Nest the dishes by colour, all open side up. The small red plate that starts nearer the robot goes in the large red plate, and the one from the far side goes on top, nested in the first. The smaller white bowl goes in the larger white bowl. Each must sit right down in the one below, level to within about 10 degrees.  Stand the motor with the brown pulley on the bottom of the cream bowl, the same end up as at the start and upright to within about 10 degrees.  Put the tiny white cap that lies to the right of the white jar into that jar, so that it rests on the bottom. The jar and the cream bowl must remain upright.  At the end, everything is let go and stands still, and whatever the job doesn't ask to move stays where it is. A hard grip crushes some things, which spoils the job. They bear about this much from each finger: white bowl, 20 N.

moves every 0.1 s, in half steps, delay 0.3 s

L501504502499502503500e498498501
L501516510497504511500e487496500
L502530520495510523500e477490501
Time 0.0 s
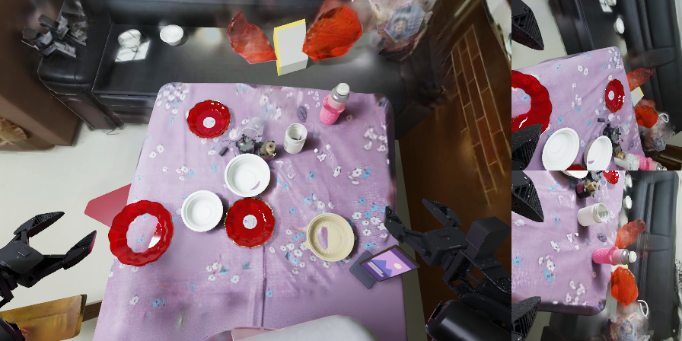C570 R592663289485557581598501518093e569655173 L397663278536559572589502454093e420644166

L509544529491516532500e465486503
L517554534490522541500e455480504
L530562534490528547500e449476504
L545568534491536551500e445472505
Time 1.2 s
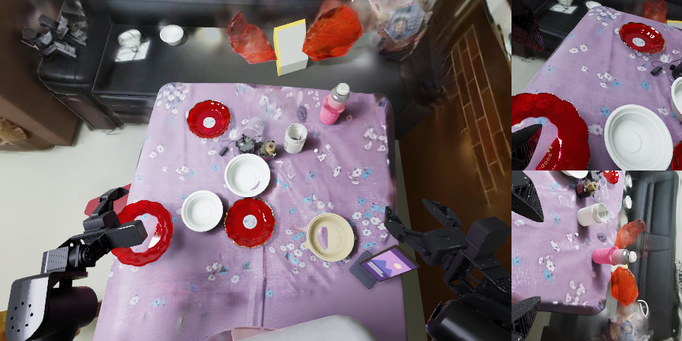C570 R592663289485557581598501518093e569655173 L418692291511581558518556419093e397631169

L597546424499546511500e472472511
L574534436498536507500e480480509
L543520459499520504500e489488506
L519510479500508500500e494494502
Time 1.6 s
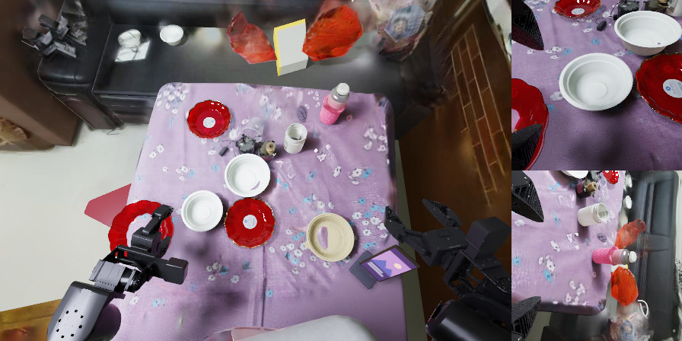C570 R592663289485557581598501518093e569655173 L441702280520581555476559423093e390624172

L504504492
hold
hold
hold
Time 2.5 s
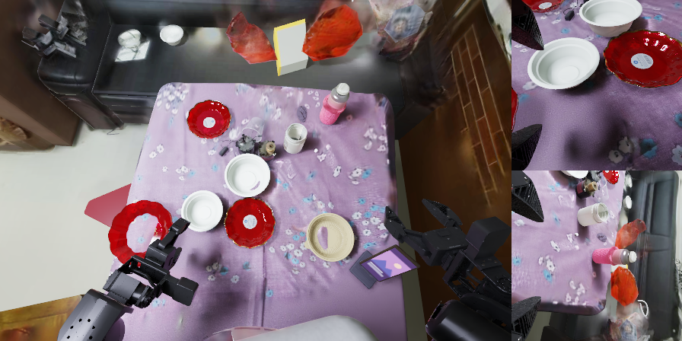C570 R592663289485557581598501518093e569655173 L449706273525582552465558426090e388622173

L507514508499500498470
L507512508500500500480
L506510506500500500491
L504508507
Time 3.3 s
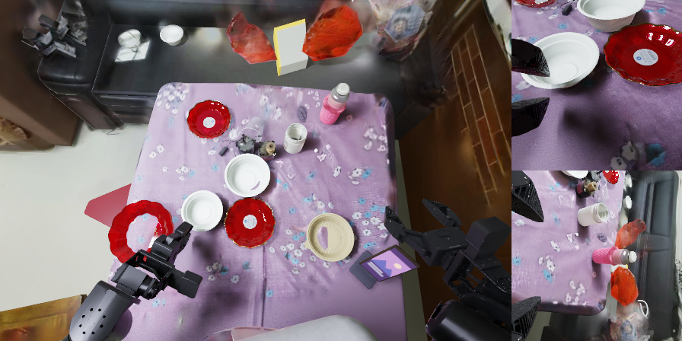C570 R592663289485557581598501518093e569655173 L450711277524582552464557426027e389627176

L506506504
L506506504
L506506504
L506506504
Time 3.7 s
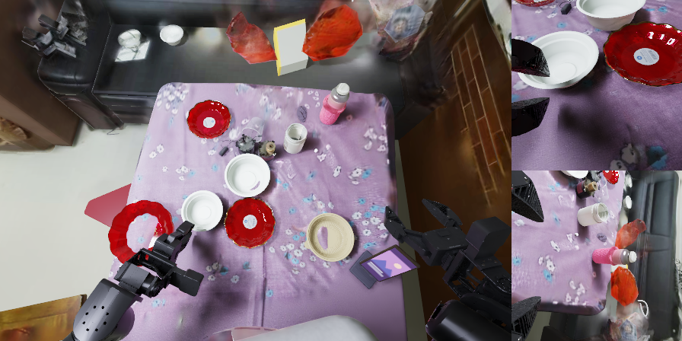C570 R592663289485557581598501518093e569655173 L451713277524582552464557426027e390628177

L506506504
L504506505
L506506504
L506506504
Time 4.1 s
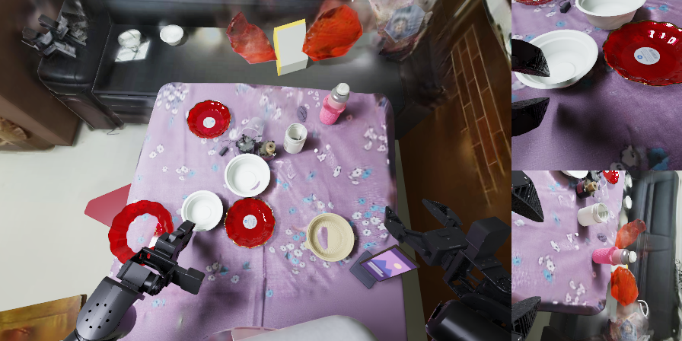C570 R592663289485557581598501518093e569655173 L451714278524582552464557426027e391629178

L505506503
L503504501
L504500501
L504500501
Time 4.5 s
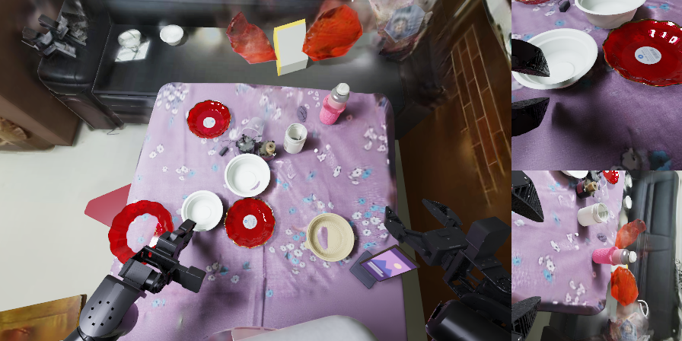C570 R592663289485557581598501518093e569655173 L451715279524582552464557426027e391630178

L504500501
hold
hold
hold
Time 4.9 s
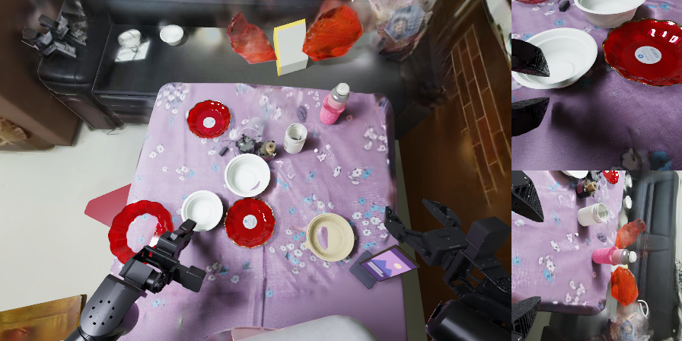C570 R592663289485557581598501518093e569655173 L452715279525582552464557426027e392631178

hold
L500500500500500500495
L500500500500500500495
L500500500500500500490
L500500500500500500490
L500500500500500500490
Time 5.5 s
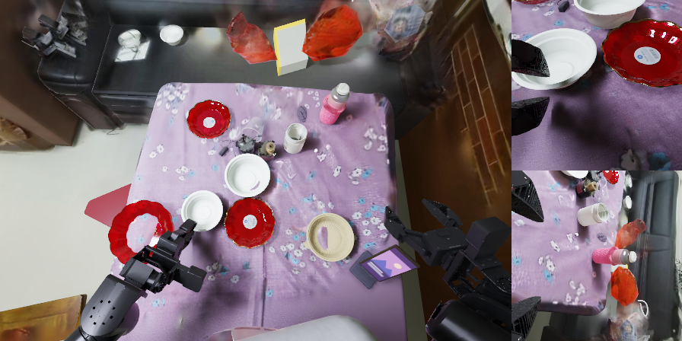C570 R592663289485557581598501518093e569655173 L452715279525582552464557426024e392631178

L500500500500500500491
L500500500500500500493
L500500500500500500494
hold
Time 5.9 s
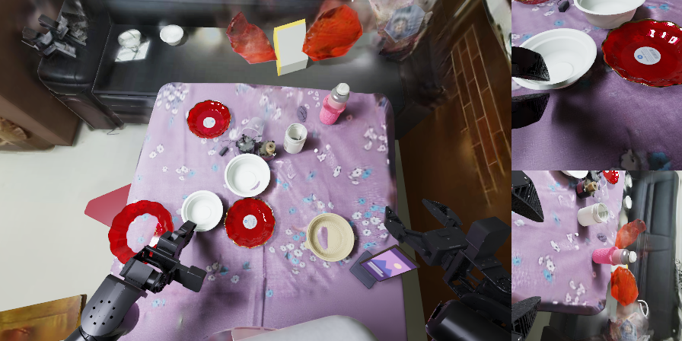C570 R592663289485557581598501518093e569655173 L452715279525582552464557426013e392631178

hold
hold
hold
hold
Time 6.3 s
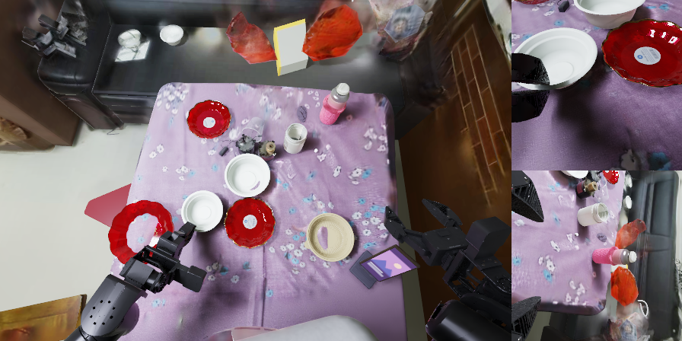C570 R592663289485557581598501518093e569655173 L452715279525582552464557426004e392631178

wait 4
L509490508e503506503
L527464525e511520513
L550432545e519534527
L561408554e525542538
L560406548e524538541
L542432533e518526530
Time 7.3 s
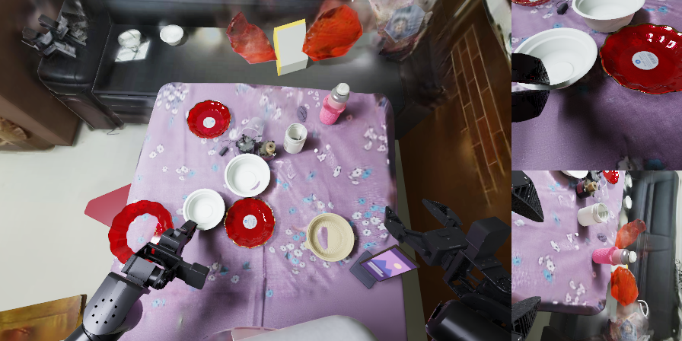C570 R592663289485557581598501518093e569655173 L455711282524583551464556425004e393633180

L522466516e509512514
L507492502
hold
hold
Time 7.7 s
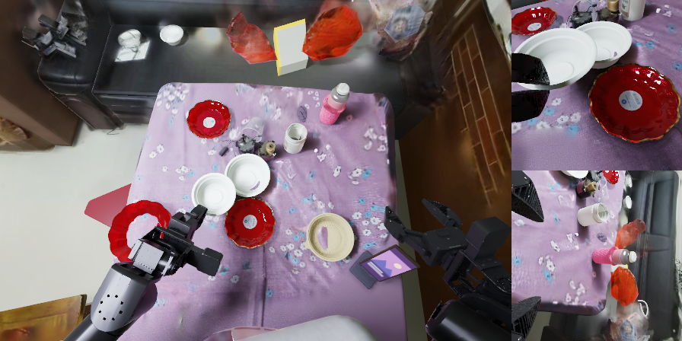C570 R592663289485557581598501518093e569655173 L464697289524582552464557426004e397640187

hold
L506498506e506506504
L519500521497502499500e516520524
L539498542494506500500e532538553
L557488559494510500500e545546580
L571474572496514499500e552546597
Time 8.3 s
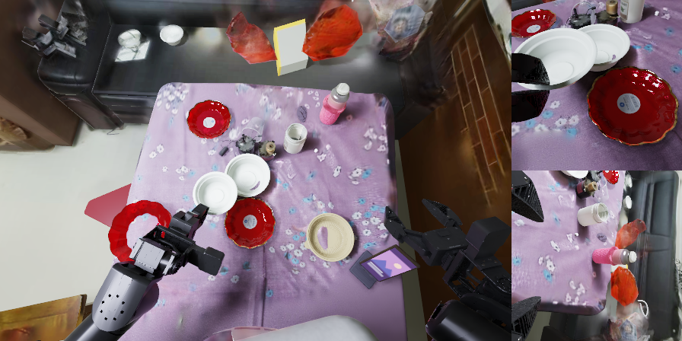C570 R592663289485557581598501518093e569655173 L465697290525582551464557426004e399641189

L575462575496516501500e555536606
L571456572497518503500e553526607
L561456558499516503500e544514591
L538468538499510503500e529504558
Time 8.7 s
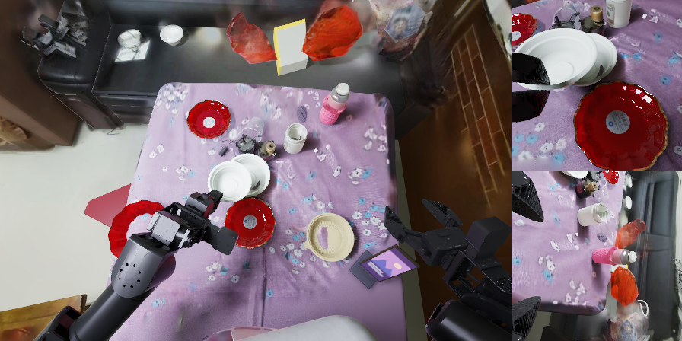C570 R592663289485557581598501518093e569655173 L476694300528585544458552426004e407649203

L516484516e512502525
L504496505
hold
hold
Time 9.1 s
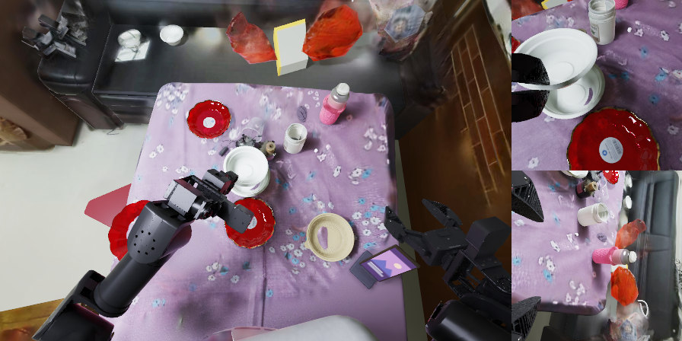C570 R592663289485557581598501518093e569655173 L486688310530587540450550429004e414652218

hold
L503526503e502502493
L502586506e503504482
L499634498e503506472
L495624485e502506474
L496564487e501502485
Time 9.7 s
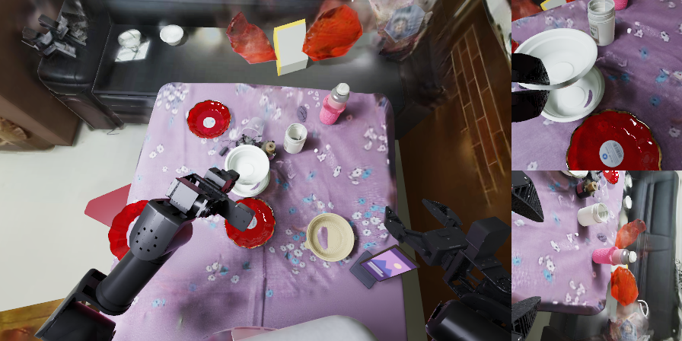C570 R592663289485557581598501518093e569655173 L487691311531586541450551430004e415652218

L498516494
hold
hold
hold
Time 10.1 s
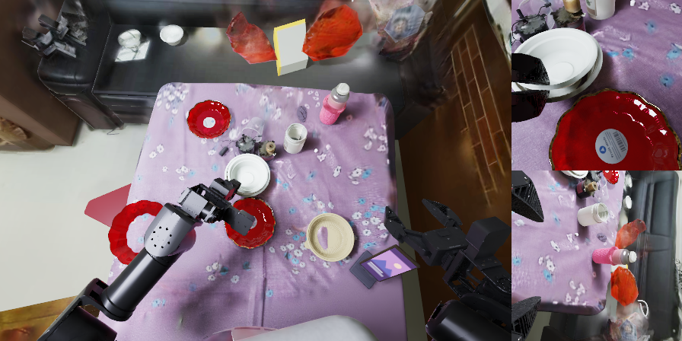C570 R592663289485557581598501518093e569655173 L487709310530587540450550429004e416653215

L498500501502498499511
L498500501502498499511
L498500501500500500509
hold
hold
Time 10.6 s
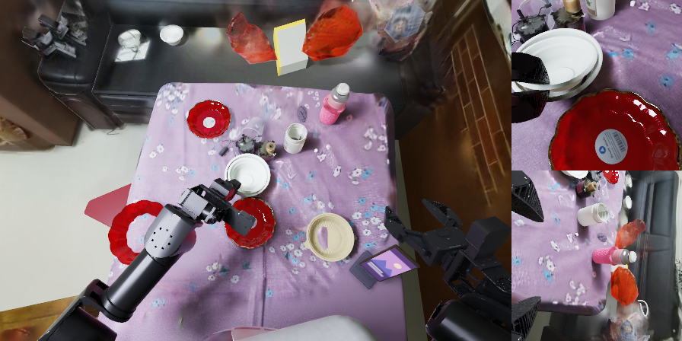C570 R592663289485557581598501518093e569655173 L487709310530587540450550429008e416653214

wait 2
L494492496
L490482489
L489474487
L491474484
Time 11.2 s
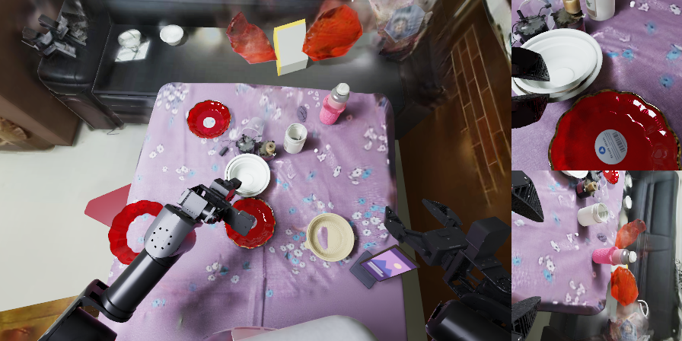C570 R592663289485557581598501518093e569655173 L486708310530587540450550429014e416653214

L491474486
L491476484
L490478489
L496488493
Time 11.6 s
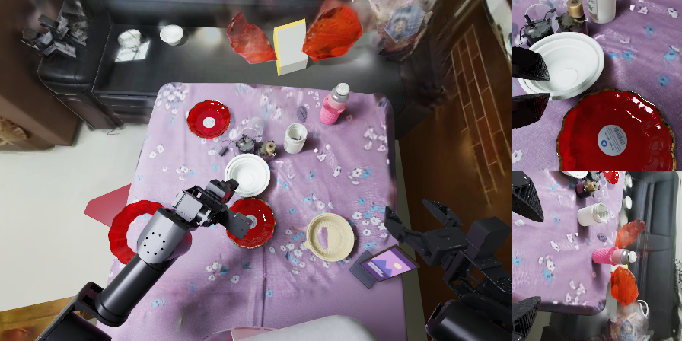C570 R592663289485557581598501518093e569655173 L484704307530587540450550429014e413652212

L499496496
hold
hold
hold
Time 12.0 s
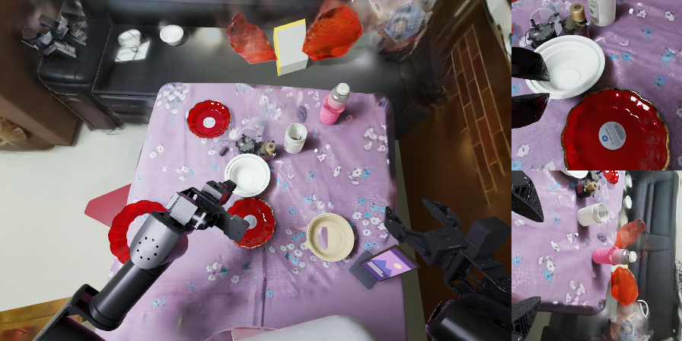C570 R592663289485557581598501518093e569655173 L483700306530586540450550429014e412651211

hold
L496504495502502499500e497500490
L490514482506506498500e491498465
L483524461510512497500e481492435
L475534437511518494500e475482409
L470538415513522494500e470472394
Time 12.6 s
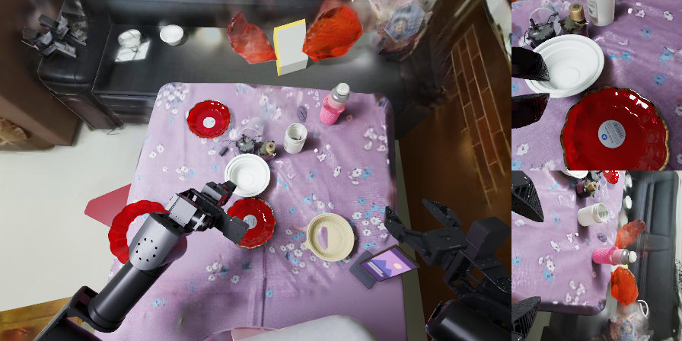C570 R592663289485557581598501518093e569655173 L483701304532585542449552432014e410651206

L466536393511526494500e466458389
L471530379506528494500e469450397
L474522380502526493500e472448412
L479514397500520494500e478452431
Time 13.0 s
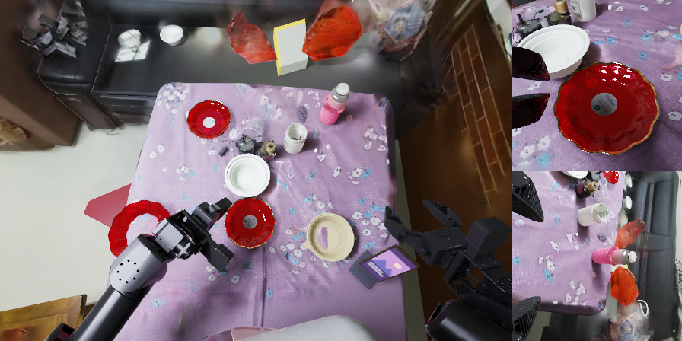C570 R592663289485557581598501518093e569655173 L480706291541580544443560444014e406647192

L485506433499512496500e486468458
L493502471e494486483
L498500494
hold
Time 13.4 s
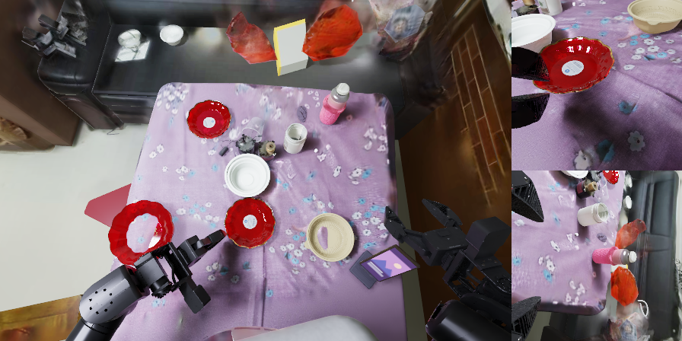C570 R592663289485557581598501518093e569655173 L476710270552576538438564456014e401638176

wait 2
L507506502500502500508
L510512505500502500508
L513514506500500500506
L514514506
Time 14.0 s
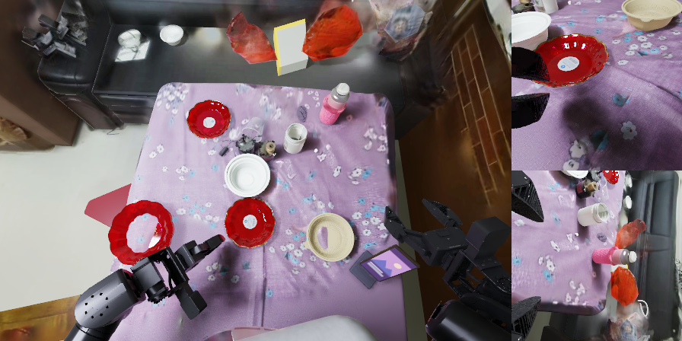C570 R592663289485557581598501518093e569655173 L475710268553576537437564457015e401637174

L514512506
L513510506
L510508505
L510508505
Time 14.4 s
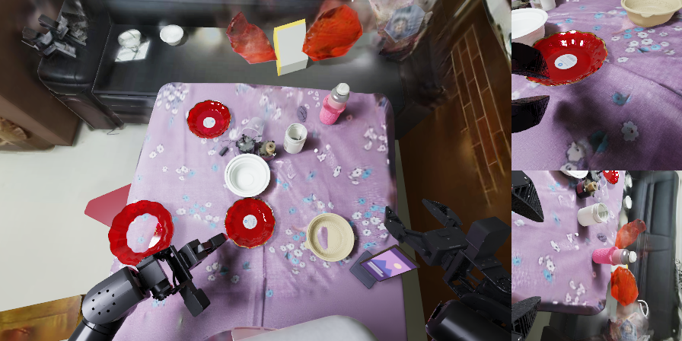C570 R592663289485557581598501518093e569655173 L477713269553577536436564457021e402639176

L508508506
L508506506
L508506506
L509506503
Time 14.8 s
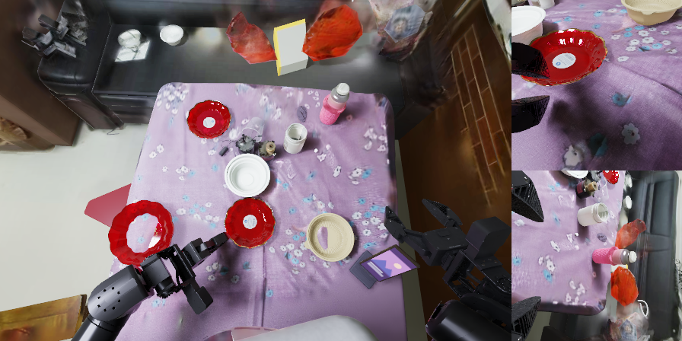C570 R592663289485557581598501518093e569655173 L478715270553577536437564457022e403640177

L509506503
L509504503
L508504506
L508506504
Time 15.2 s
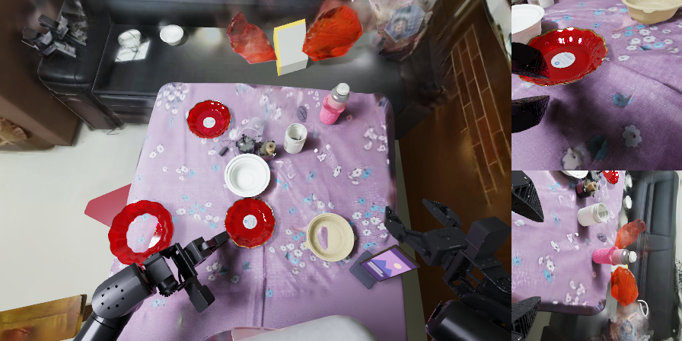C570 R592663289485557581598501518093e569655173 L479716271553577536437564457022e404641178

L508506504
L508506504
L508504506
L509504503
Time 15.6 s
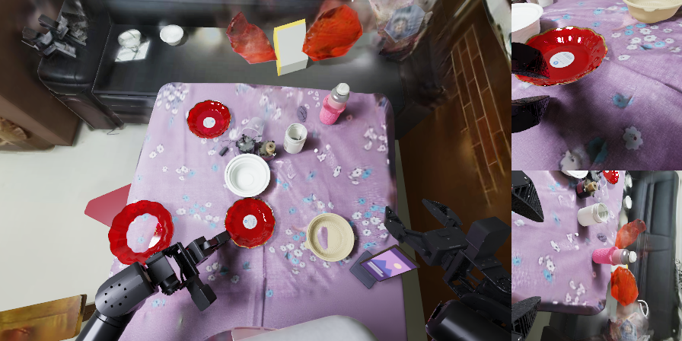C570 R592663289485557581598501518093e569655173 L480717271553577537437564457022e405642178

L509504503
L507504502
L503500503
L503500501
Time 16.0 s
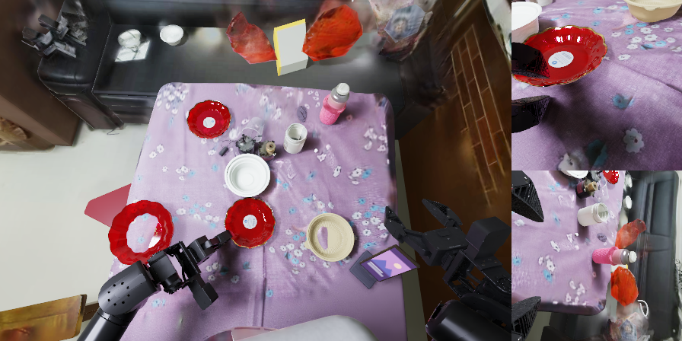C570 R592663289485557581598501518093e569655173 L481718272553577537437564457022e406643179

hold
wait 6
L500500500500500500479
L500500500500500500479
L500500500500500500486
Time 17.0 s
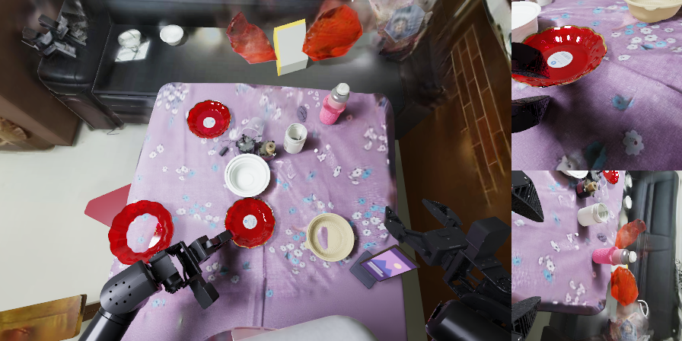C570 R592663289485557581598501518093e569655173 L481719272553577537437564457022e406643179

hold
hold
hold
hold
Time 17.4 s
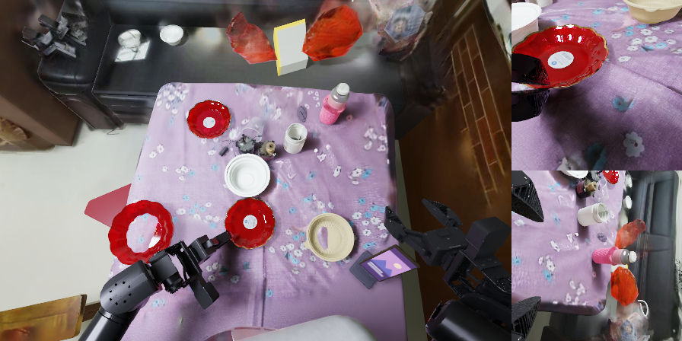C570 R592663289485557581598501518093e569655173 L482718272553576537437565457003e406643179

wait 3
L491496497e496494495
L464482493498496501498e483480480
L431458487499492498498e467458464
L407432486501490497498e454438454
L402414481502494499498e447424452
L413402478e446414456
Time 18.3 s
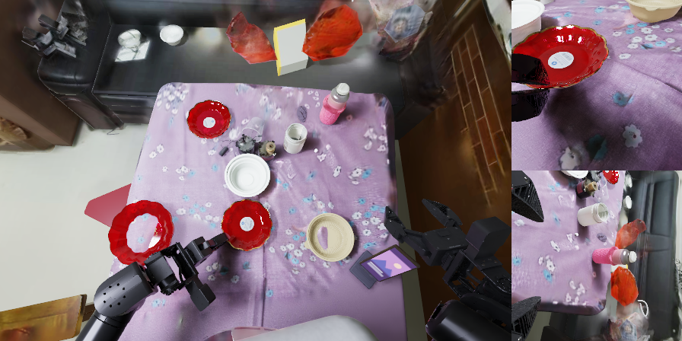C570 R592663289485557581598501518093e569655173 L477717270553577536438564455003e404640177

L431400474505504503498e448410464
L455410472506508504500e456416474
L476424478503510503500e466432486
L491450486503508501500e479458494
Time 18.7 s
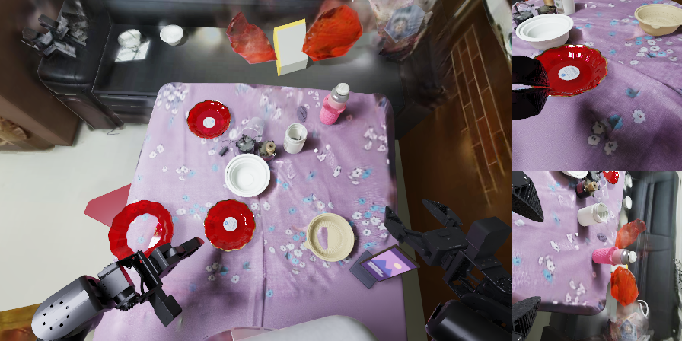C570 R592663289485557581598501518093e569655173 L460700265552576538440565452000e395626168

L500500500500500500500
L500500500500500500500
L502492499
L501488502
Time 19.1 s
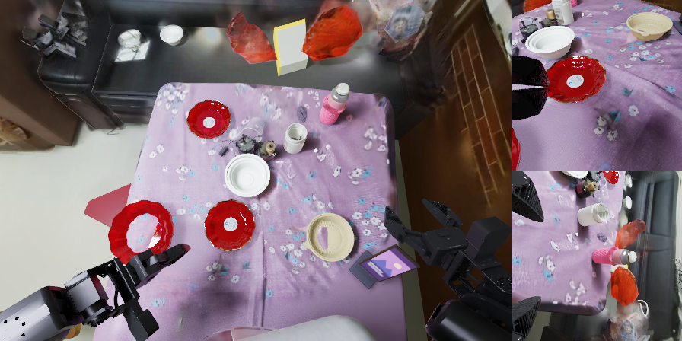C570 R592663289485557581598501518093e569655173 L455689261552577536437563455000e389615165

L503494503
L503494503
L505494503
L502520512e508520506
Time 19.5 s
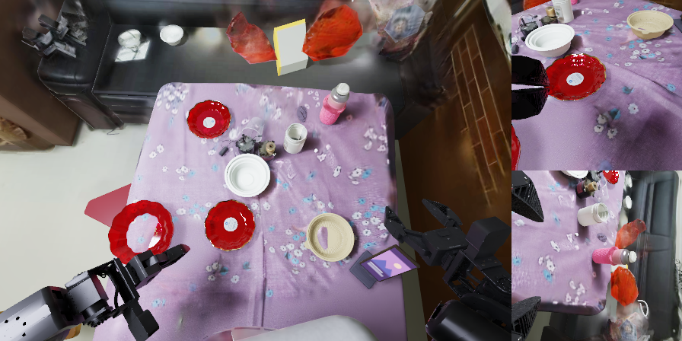C570 R592663289485557581598501518093e569655173 L455689261552578536437563455000e389616165

L507578527504498499500e531566517
L525628532503498497500e553600529
L544610519498502494500e550586530
L535550510e526544521
L515508508
L505498503
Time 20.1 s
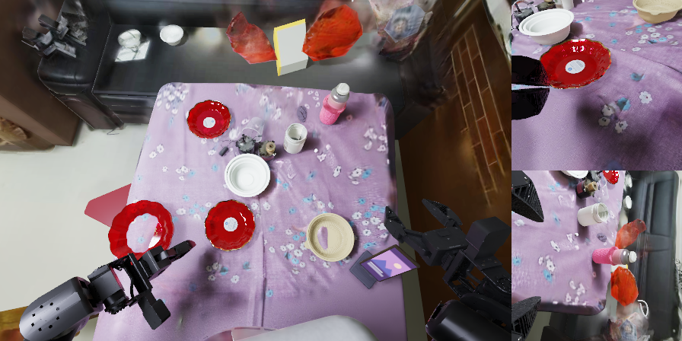C570 R592663289485557581598501518093e569655173 L456706265551577537436563457000e394626168

hold
hold
L506506504502500499522
L511512507502500499522
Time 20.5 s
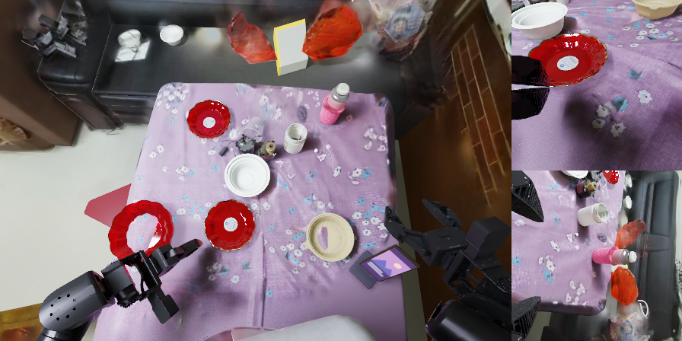C570 R592663289485557581598501518093e569655173 L459710266553577536437564457000e397631171

L511516507500500500519
L511514507499500498508
L509512508
L508512506
L506508504
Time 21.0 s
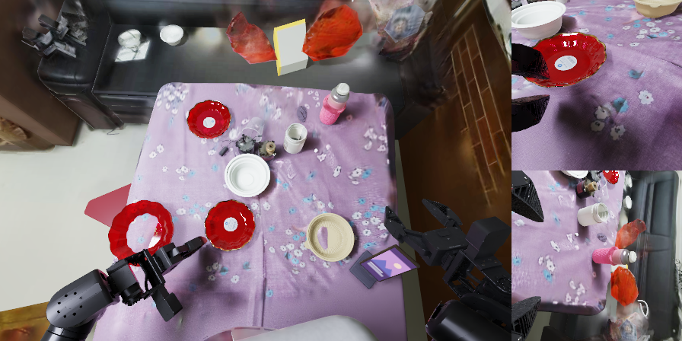C570 R592663289485557581598501518093e569655173 L461712267553577536437564457021e398633172

L506508504
L506508504
L506506504
L506506504
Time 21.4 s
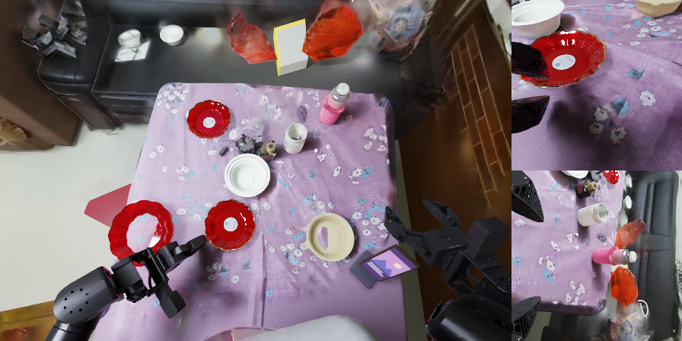C570 R592663289485557581598501518093e569655173 L462715268553576536437565457022e399635173

L504506505
L505506503
L505506503
L506506504
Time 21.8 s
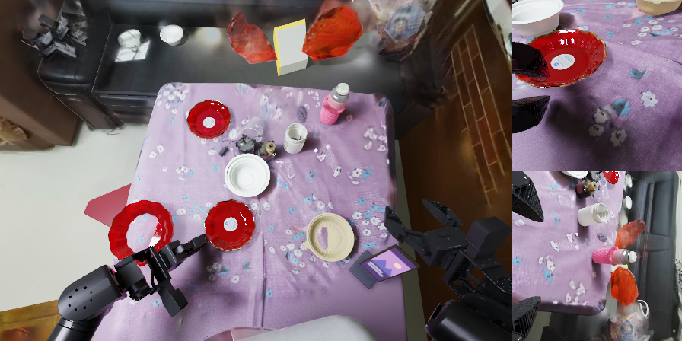C570 R592663289485557581598501518093e569655173 L463716269553576536437565457022e399636174

L504506505
L504506505
L503506503
L505506503
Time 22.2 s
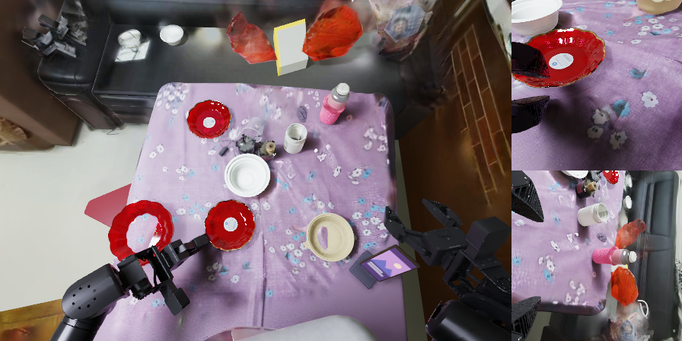C570 R592663289485557581598501518093e569655173 L464717269553576536437565457022e400637175

L505506503
L503504503
L501502504
hold
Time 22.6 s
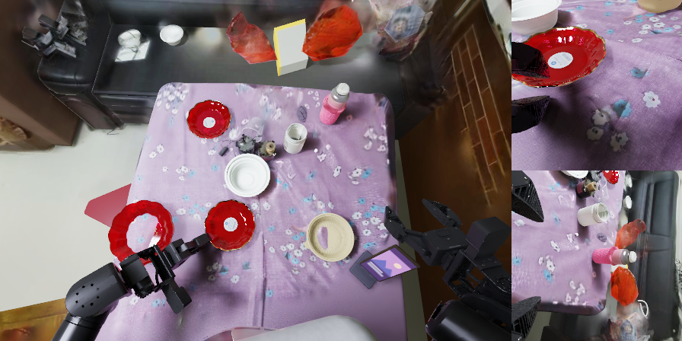C570 R592663289485557581598501518093e569655173 L465718270553576536437565457022e400637175

hold
hold
hold
L500500500501498502478
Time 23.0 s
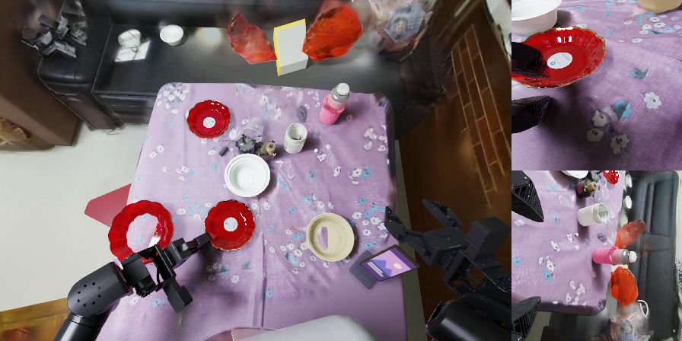C570 R592663289485557581598501518093e569655173 L465718270554576536437565457022e401638176

L500500500500498500478
L503500497500500500485
L499504496
L497504497
L497504497
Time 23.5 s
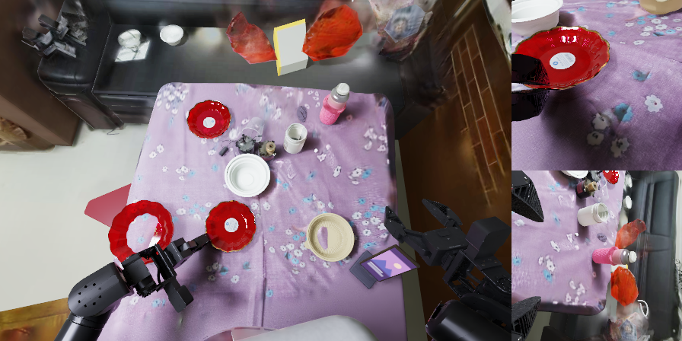C570 R592663289485557581598501518093e569655173 L466718271553576537438565457002e401638175

L497504497
L497504497
L497504497
L497504497
L497502499
L497502499
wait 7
L485490499e492492496
L454454500498496501499e475470487
L428408504e455446479
L428374511e447432479
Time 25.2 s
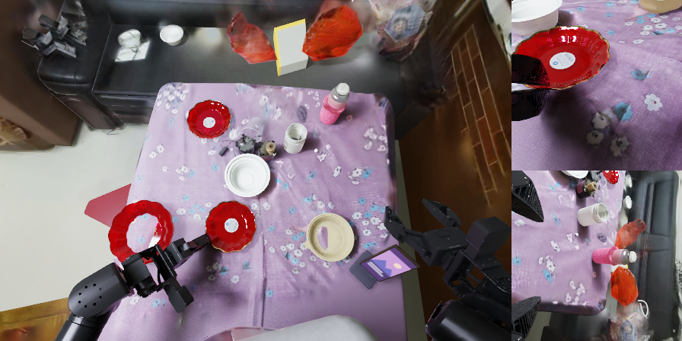C570 R592663289485557581598501518093e569655173 L465718270553576537437565457002e400637175

L445378505506504500499e451432484
L472410503506506500499e466452492
L493454504506504498499e484478497
L504480507
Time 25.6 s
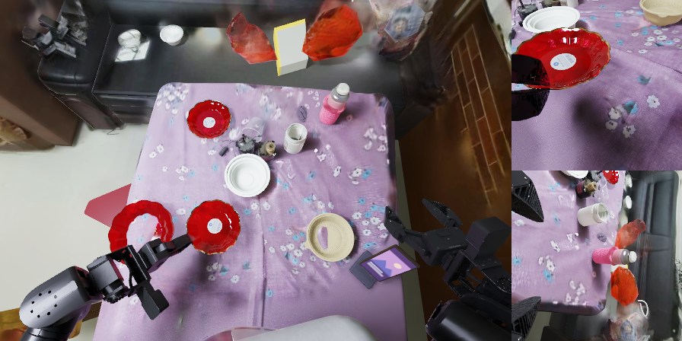C570 R592663289485557581598501518093e569655173 L452699268552578536437563454002e393627171

L507488508
L507488508
L507486508
L507486508
